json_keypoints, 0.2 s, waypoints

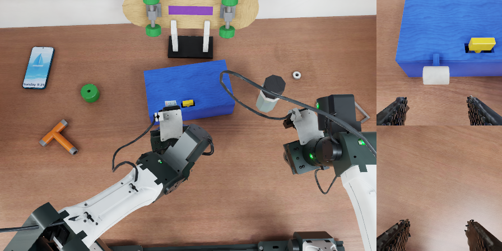R 224 -236 174, 26 8 -96, 28 -96 0, 48. L 319 66 120, 76 9 -64, 11 -99 0, 53. Camera 23 20 891, 37 0 -93, -3 -100 -1
{"right": {"points": [193.5, -245.8, 290.1, 214.8, -203.9, 174.6, 233.5, -269.0, 174.3]}, "left": {"points": [227.8, 55.5, 197.4, 322.9, 29.6, 120.0, 314.9, 102.0, 120.2]}}

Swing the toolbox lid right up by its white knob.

{"right": {"points": [192.9, -244.7, 290.9, 214.9, -203.3, 175.2, 233.3, -269.2, 175.4]}, "left": {"points": [226.6, 55.0, 196.9, 321.8, 30.1, 119.4, 313.5, 101.3, 119.5]}}
